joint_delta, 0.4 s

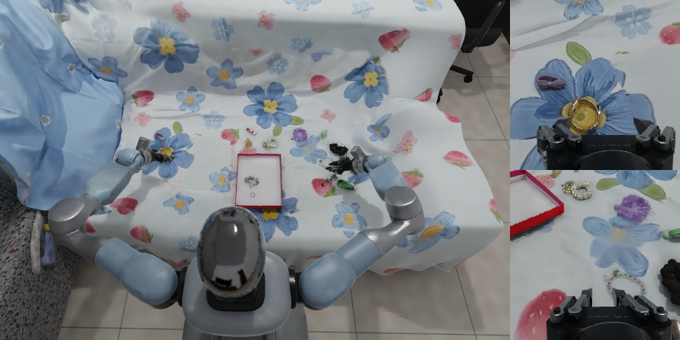R joints 32 37 -103 55 77 1 -43, 623 -388 56, 40 48 -78, 77 -64 0, 29. L joints -28 -29 80 -73 -84 26 8, 661 397 88, 59 -19 -79, -37 -93 -6, 89. Camera -137 -48 1365, 49 1 -87, 1 -100 0

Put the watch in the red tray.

R500500500500500500500502 L516481507558508480531501
